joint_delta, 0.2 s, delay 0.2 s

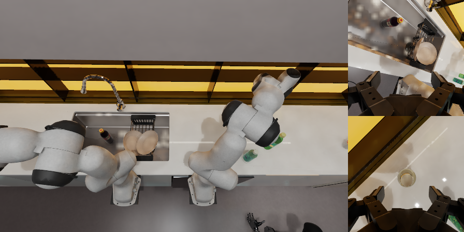R joints -31 14 -14 -109 5 134 -48, 476 -706 244, 15 -14 -98, -69 -72 0, 77. L joints 37 -4 47 -112 -17 77 13, 119 637 346, 27 -56 -79, 35 -70 62, 85. Camera -176 -41 1195, 49 -2 -87, 0 -100 2

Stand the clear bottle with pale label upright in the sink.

R493557507497519559488471
